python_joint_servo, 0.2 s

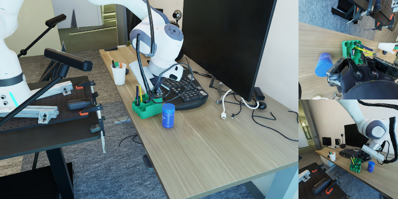R joints -17 40 -10 -94 28 112 -57, 573 -191 113, -12 44 -89, -24 86 45, 42. Camera 335 -1006 599, 24 82 -52, 96 -28 0
arm.servo_j([-0.294, 0.695, -0.183, -1.635, 0.490, 1.953, -0.988])
arm.gripper.move(0.042)

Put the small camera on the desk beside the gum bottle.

arm.servo_j([-0.294, 0.704, -0.183, -1.625, 0.492, 1.953, -0.981])
